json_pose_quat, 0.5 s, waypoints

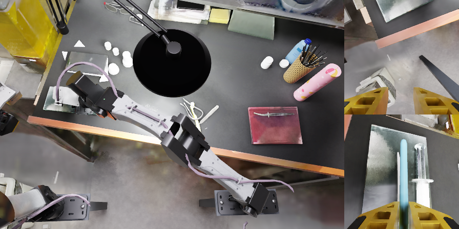R 360 275 47, 31 64 -70, 94 -10 33, 8. L 240 415 169, 22 -14 -97, -51 -86 1, 23. Camera 1 -1 873, 34 -7 -94, -3 -100 7
{"right": {"position": [0.360, 0.275, 0.047], "rotation": [0.122, -0.643, -0.659, -0.369], "gripper": 0.008}, "left": {"position": [0.240, 0.415, 0.169], "rotation": [0.039, 0.957, -0.259, 0.125], "gripper": 0.023}}

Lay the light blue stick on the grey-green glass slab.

{"right": {"position": [0.353, 0.276, 0.019], "rotation": [0.109, -0.649, -0.664, -0.356], "gripper": 0.023}, "left": {"rotation": [0.039, 0.957, -0.260, 0.125]}}
